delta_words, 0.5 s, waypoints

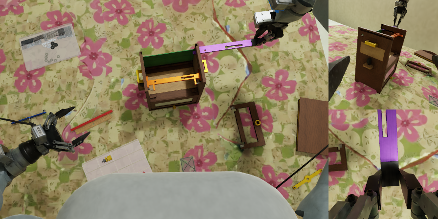R 314 956 494, -26 96 -5, -16 1 99, 24. L -247 909 210, 83 3 56, 56 -20 -81, 100. Camera 1200, 0 97 26, 100 0 0

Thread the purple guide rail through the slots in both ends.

R left 27 near 4 tipaway 0 close 24 L right 0 tipaway 0 open 1
